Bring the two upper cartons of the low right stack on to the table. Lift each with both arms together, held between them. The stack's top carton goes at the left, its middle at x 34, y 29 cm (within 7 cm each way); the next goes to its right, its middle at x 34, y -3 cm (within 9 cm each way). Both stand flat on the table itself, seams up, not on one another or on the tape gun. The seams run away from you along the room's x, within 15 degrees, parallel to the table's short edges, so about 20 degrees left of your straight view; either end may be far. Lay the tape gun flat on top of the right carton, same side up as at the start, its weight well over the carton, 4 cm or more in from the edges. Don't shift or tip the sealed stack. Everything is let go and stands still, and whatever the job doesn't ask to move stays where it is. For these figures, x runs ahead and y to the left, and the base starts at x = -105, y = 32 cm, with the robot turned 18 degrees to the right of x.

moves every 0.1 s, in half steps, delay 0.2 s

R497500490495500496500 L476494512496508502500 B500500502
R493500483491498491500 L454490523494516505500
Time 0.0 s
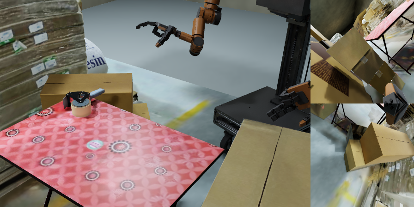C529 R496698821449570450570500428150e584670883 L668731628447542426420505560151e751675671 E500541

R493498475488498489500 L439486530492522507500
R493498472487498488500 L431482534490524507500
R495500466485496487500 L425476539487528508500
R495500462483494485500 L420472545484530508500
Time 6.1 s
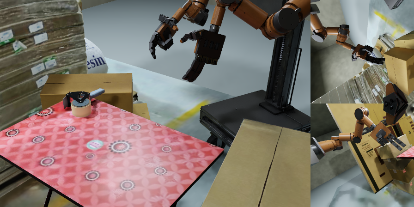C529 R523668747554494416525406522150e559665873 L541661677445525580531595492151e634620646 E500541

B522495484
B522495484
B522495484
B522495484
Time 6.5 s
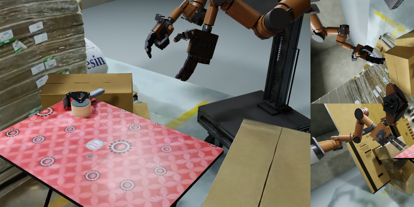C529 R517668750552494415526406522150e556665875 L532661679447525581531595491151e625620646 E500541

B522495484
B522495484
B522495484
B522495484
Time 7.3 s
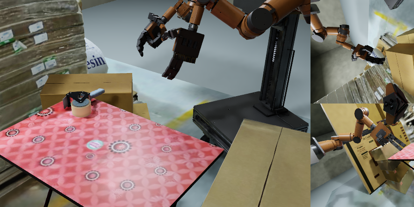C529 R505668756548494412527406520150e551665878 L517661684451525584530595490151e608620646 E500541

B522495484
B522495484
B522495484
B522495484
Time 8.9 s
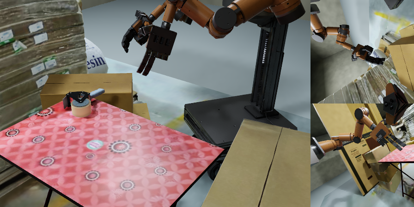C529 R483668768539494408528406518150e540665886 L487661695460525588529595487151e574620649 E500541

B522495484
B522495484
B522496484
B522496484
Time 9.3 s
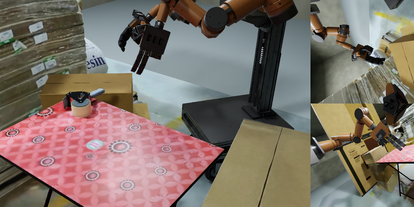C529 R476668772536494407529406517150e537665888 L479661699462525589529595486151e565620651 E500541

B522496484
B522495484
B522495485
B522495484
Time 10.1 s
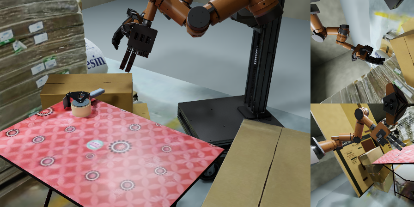C529 R466668779532494405530406515150e532665892 L465661706466525591528595484151e549620654 E500541

B523496484
B523495484
B523495484
B522495484
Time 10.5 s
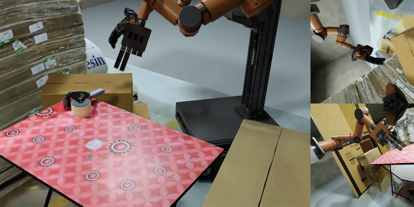C529 R460668784529494404530406515150e530665895 L457661711469525592528595484151e539620656 E500541

B522495484
B522496484
B522496484
B522496484
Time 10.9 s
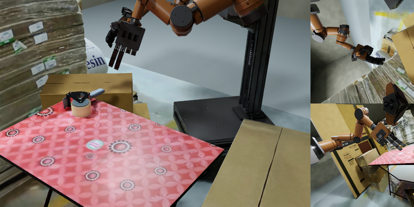C529 R455668788527494404531406514150e527665897 L450661715471525593527595483151e531620658 E500541

B522496484
B522496484
B522495484
B522495484
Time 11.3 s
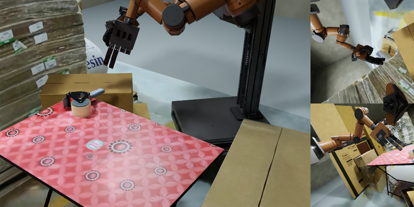C529 R450668792524494403531406513150e525665899 L443661719474525593527595482151e522620660 E500541

B523495484
B523496484
B523496484
B522496484
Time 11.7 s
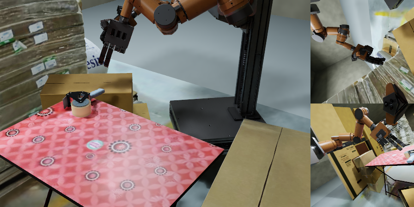C529 R445668796522494403531406512150e522665902 L437661724476525594526595482151e514620663 E500541

B522496484
B522496484
B522496484
B522496484
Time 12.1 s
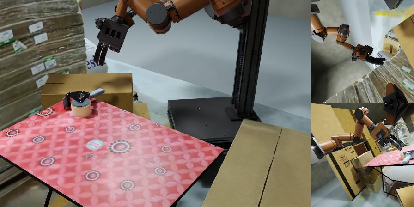C529 R441668800520494402531406512150e520665904 L431661728478525594526595481151e507620665 E500541

B522495484
B522495484
B523495484
B523496484
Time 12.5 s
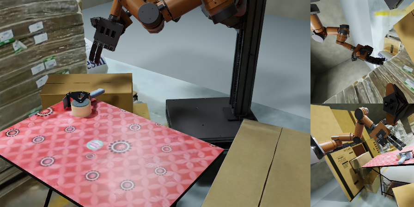C529 R436668805517494402532406511150e518665906 L424661733480525595525595480151e499620668 E500541

B523496484
B522496484
B522496484
B522496484
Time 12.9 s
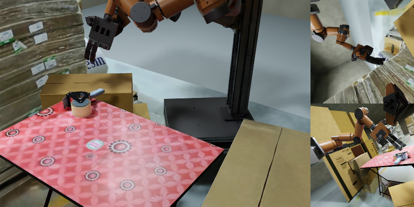C529 R431668810514494401532406510150e516665909 L417661738483525595525595480151e489620672 E500541

B522496483
B522496484
B518497487
B513498491
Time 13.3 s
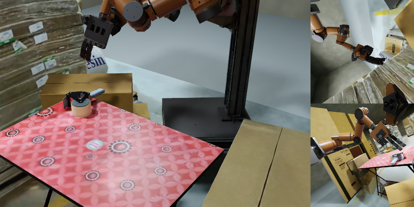C529 R426668815512494401532406509150e514665912 L410661743486525596524595479151e482620675 E500541

B508499494
hold
hold
hold
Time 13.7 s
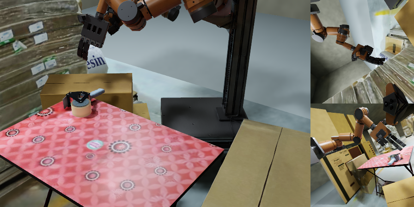C529 R423668818510494401532406509150e513665914 L407661747487525596524595479151e476620677 E500541

hold
hold
R500514500e500514500 L500514500e500514500
R500528500e500528500 L500528500e500528500
R500536500e500534500 L500534500e500534500
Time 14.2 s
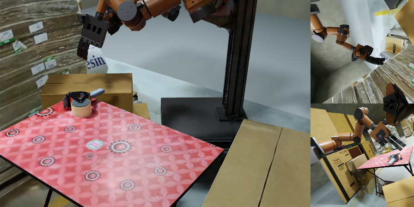C529 R423668818510494401532406509150e513666914 L406661747487525596524595479151e476621677 E500541

R500536500e500534500 L500534500e500534500
R500534500e500536500 L500534500e500536500
R500534500e500536500 L500536500e500536500
R500536500e500534500 L500536500e500534498
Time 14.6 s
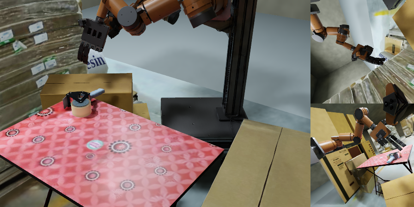C529 R423675818510494401532406509150e513672914 L406668747487525596524595479151e476627677 E500541

R500536500e500534500 L500534500e500534500
R500522500e500524500 L500522500e500524500
R500510500e500512500 L498510500e500512500
R500506500e500506500 L500504500e500506500
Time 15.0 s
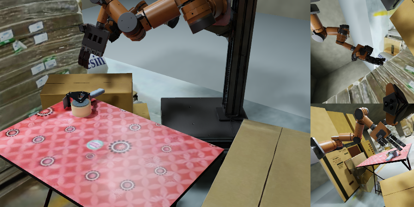C529 R423681818510494401532406509150e513678914 L407674747487525596524595479151e476633677 E500541

R500506500e498508500 L500506500e498506498
R500506500e498510500 L500506500e498506498
R500506500e496512498 L500506500e498508498
R500506500e500508500 L498506500e500508500
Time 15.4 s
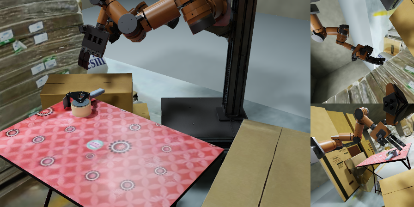C529 R423683818510495401532406508150e513679914 L406675747488525596524595479151e476635678 E500541

R500506500e500506500 L500504500e500506498
R500506500e498508500 L500506500e498506498
R500506500e498510500 L500506500e498508498
R500506500e496512498 L500506500e498508498
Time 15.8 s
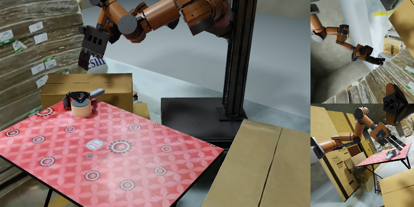C529 R423684818510495401533406508150e513680914 L406676747487525596524595478151e476636678 E500541

R500506500e500508500 L500506500e500508498
R500506500e500506500 L500504500e500506498
Re498506500 Le500504498
Re498504500 Le498504498
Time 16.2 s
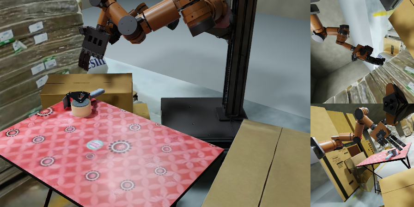C529 R423685818510494401533406509150e513681914 L406677747488525596524595478151e476637677 E500541

Re498504500 Le498504498
Re498504498 Le498504498
Re498506498 Le498504498
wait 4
R500518492 L502520494
R500536484 L502538488
R500564474 L504566480
R500586466500498500500e500500500 L506588476
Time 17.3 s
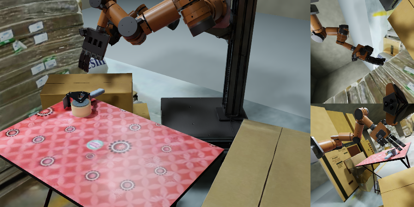C529 R423686818510494401533406509150e514682914 L406679747488525596524595479151e476638677 E500541

R504596472e496498504 L508596478500498500500
R502600482504496500500 L506598484
R502582492 L506582490
R502562500 L504564496
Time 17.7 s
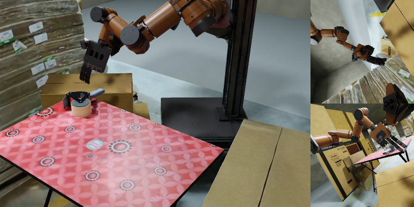C529 R423703811510493401533406510150e515682913 L407696743487524596523595479151e480648672 E500541

R502534500 L502534500
R502510500 L502508500
Re490496508
Re488496508
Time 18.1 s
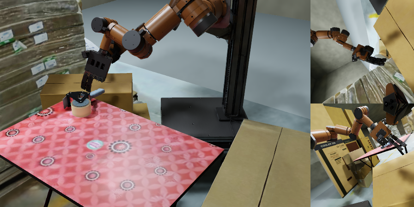C529 R423717811512495401532406509150e516682912 L408709742487525596524595479151e483654671 E500541

hold
hold
hold
hold
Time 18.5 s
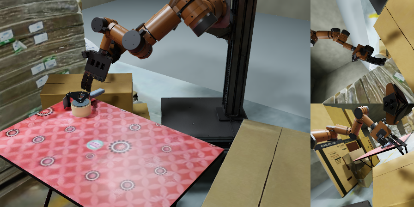C529 R424717810512495401532406509150e515682913 L408709742487525596524595479151e483654671 E500541

hold
hold
hold
R500514500 L500514502500498498500
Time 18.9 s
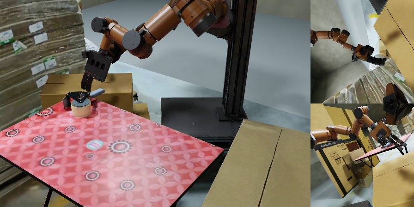C529 R424717810512495401532406509150e515682912 L408709742487525596524595479151e484654671 E500541

R500526498 L502528504
R502546494 L502546504
R502564494 L502564502
R502568494 L504568502
R502568492 L504566502
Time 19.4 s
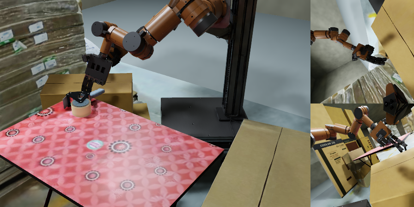C529 R423724810511494401532406509150e515681910 L408717743486525596524595479151e485656673 E500541

R502552488e484488474 L502550504
R502534486e484486476 L502536508
R500516482 L500518514
R500504478 L500504520
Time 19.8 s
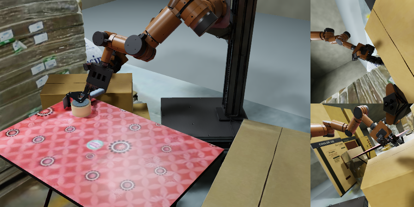C529 R424737808511494401532406509150e514680905 L408729743486525596525595479151e488659675 E500541

R502500474 L500500524
R502500472 L500500526
R502500474 L500498524
R502500476 L500498522
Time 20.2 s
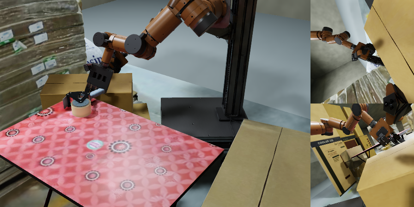C529 R424738803511495401532406509150e513678899 L408731747486525596525595479151e488659680 E500541

R502498482 L500500516
R502498486 L500500512
R500500492 L500498506
L500498502
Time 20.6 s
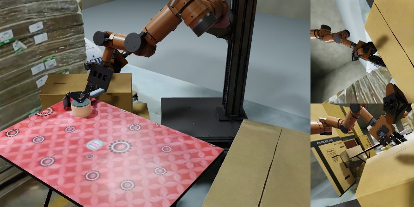C529 R424738799511495401532406509150e513676894 L408731751486525596525594479151e488657684 E500541

hold
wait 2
R500492498 L500492502500498502500
R500484498 L500484504
R500468498 L500468504
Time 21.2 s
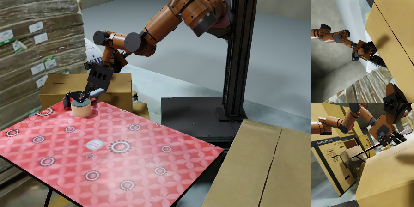C529 R424738798511495401532406508150e513676894 L408731752485525596525595479151e488657684 E500541

R500454498 L500452502
R500438500 L498438502
R502428500e482502538 L498430502
R500418500e476496538 L498418500
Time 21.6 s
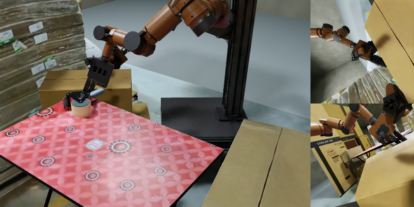C529 R424732798512496401532406508150e513677897 L408724752485525596525595479151e487656683 E500541

R500412500498498500500 L498408498
R500402500496498500500 L500398494508504502500
R500398502496496500500 L500392490512506502500
R500394502496496500500 L500392482514504502500
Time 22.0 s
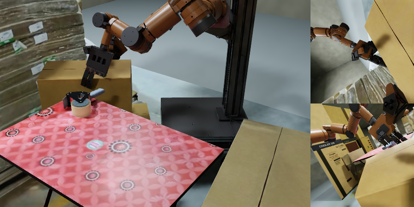C529 R424712799512495401532406509150e508677905 L408704752486524596524595480151e482650680 E500541

R500392504496496500500 L502388480516506502500
R500394504494496500500 L500388476518508502500
R498396506494496500500e462474512 L500388476520508502500
R500402506496494500500e460470510 L502398472520508500500
